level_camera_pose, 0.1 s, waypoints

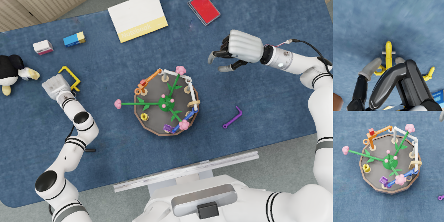R 155 748 218, -65 55 -52, -74 -60 29, 37, tips -22 98 120, -38 130 139, -30 83 79, -44 83 63, -60 81 54. L -394 999 186, 29 94 19, -70 7 71, 27, tips 18 97 122, 42 121 140, 32 81 77, 43 81 61, 56 86 48. Camera 1008, 0 99 10, 100 0 0
R539687305435555448426440529037t500500500i500500500m500500500r500500500l500500500 L401750297529594519430507571027t500500500i500500500m500500500r500500500l500500500

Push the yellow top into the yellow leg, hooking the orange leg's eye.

R539687305435555447426440529042t501501498i500499500 L402751297529594518430508571000t497504493i500491497
